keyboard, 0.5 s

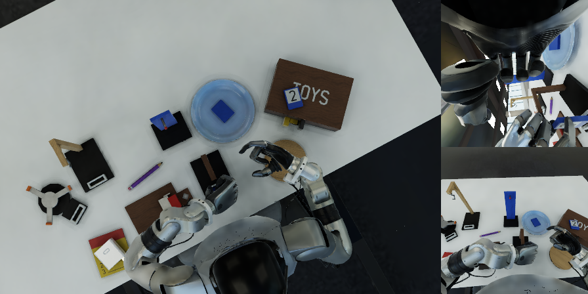R 72 1168 38, -83 -39 -40, 49 -15 -86, 52, tips -10 -59 139, -11 -126 136, 5 -76 88, 19 -80 86, 30 -85 75. L -2 1264 -17, -22 87 44, 97 14 20, 40, tips -4 70 136, -5 124 135, 7 79 84, 22 81 85, 36 82 77. Camera 1339, 0 100 7, 100 0 0

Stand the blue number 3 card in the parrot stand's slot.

R> z4 L> f10 x40
